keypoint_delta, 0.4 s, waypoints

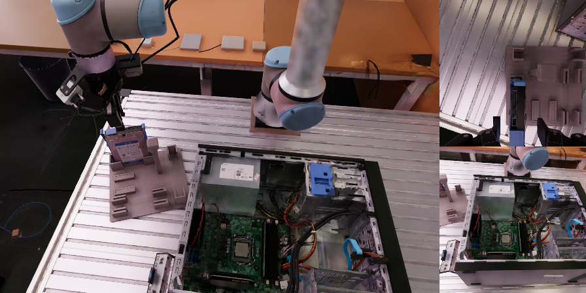R -259 565 529, 0 100 0, 23 0 -97, 50. Camera 756, 0 79 62, 100 0 0

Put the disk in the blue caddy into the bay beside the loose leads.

R500542500502501495500501504
